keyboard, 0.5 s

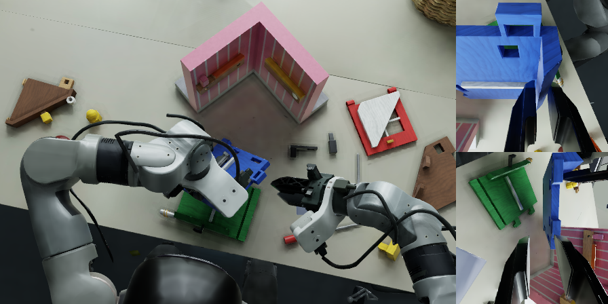R 86 786 142, -74 63 23, -45 -72 53, 23. L -41 809 138, 8 97 -22, -67 -11 -73, 10. Camera 936, 0 97 25, 100 0 0

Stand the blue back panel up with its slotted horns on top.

L> d14 f7 s4 x10
